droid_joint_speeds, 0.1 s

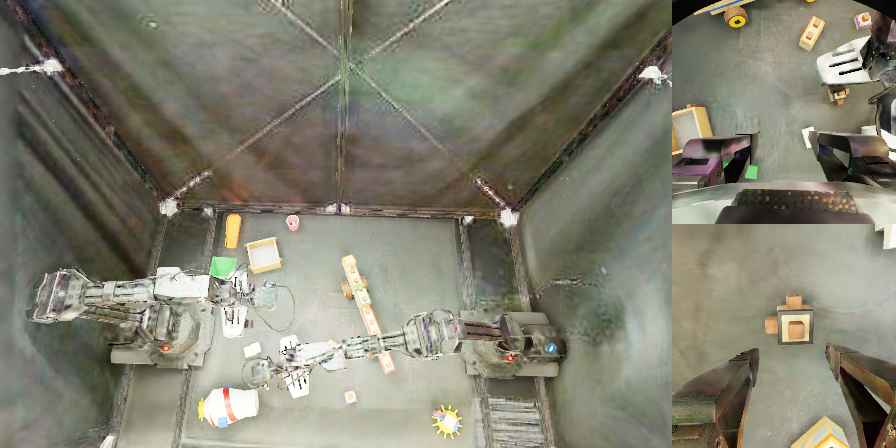R joints 9 44 -36 2 67 -8, -105 123 63, -7 23 -97, 96 29 0, 49. L joints 4 -32 31 0 72 1, 20 214 231, 2 -30 -95, -100 -4 -1, 50. Camera -219 11 1244, 44 0 -90, 3 -100 2

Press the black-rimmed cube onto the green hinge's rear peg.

[0.00, 0.19, -0.16, -0.02, 0.00, 0.06, 0.04, 0.00, 0.00, 0.00, 0.00, 0.00, 0.00, 0.02]
